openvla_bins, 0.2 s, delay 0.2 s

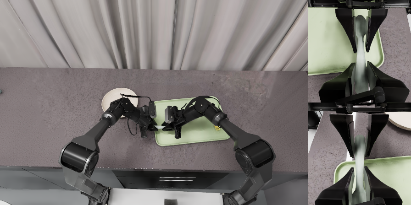R 49 115 889, -69 44 57, -3 -81 58, 17. L -1 117 891, 59 46 66, 1 82 -58, 21. Camera 878, 0 -56 -83

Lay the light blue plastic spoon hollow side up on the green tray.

128 128 129 128 128 129 22 128 128 128 127 128 128 42
